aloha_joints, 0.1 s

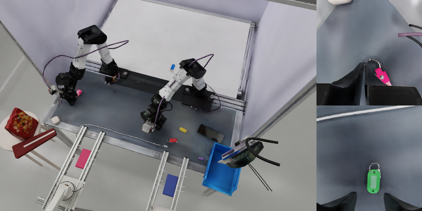R joints 144 107 71 -42 -7 -26, -289 -105 35, -24 3 -97, 16 99 -1, 44. L joints 148 92 38 7 -8 18, -327 466 29, -65 24 -72, 62 72 -32, 2. Camera -797 -288 1351, 42 14 -89, 30 -95 -1
[2.580, 1.607, 0.665, 0.122, -0.142, 0.322, 0.03, 2.514, 1.865, 1.238, -0.733, -0.124, -0.451, 0.52]

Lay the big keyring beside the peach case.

[2.585, 1.605, 0.658, 0.199, -0.085, 0.334, 0.19, 2.514, 1.865, 1.238, -0.733, -0.124, -0.451, 0.52]
